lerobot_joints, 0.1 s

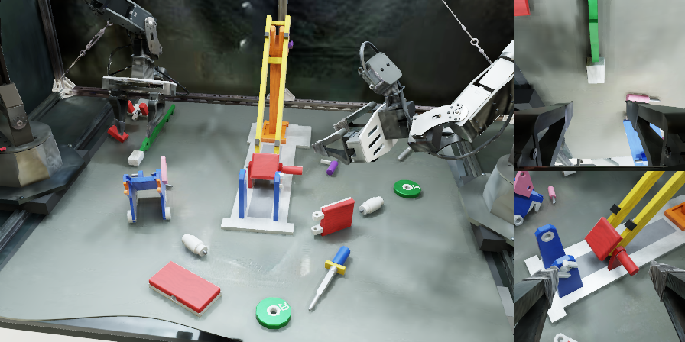R joints 35 -12 55 -90 56 125, -25 -115 175, 45 81 -39, 88 -48 2, 66. L joints 49 1 38 -16 72 -29, 119 282 75, -47 2 -88, -8 -100 2, 53. Camera -745 -87 587, 82 11 -56, 13 -99 0
{"right_j1.pos": 34.8, "right_j2.pos": -11.7, "right_j3.pos": 54.6, "right_j4.pos": -89.5, "right_j5.pos": 56.4, "right_j6.pos": 125.3, "right_grip.pos": 99, "left_j1.pos": 49.3, "left_j2.pos": 1.3, "left_j3.pos": 38.1, "left_j4.pos": -16.3, "left_j5.pos": 71.9, "left_j6.pos": -29.2, "left_grip.pos": 79}

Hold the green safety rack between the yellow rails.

{"right_j1.pos": 34.8, "right_j2.pos": -11.7, "right_j3.pos": 54.6, "right_j4.pos": -89.5, "right_j5.pos": 56.4, "right_j6.pos": 125.3, "right_grip.pos": 100, "left_j1.pos": 49.7, "left_j2.pos": 2.8, "left_j3.pos": 39.0, "left_j4.pos": -16.3, "left_j5.pos": 71.8, "left_j6.pos": -28.6, "left_grip.pos": 79}
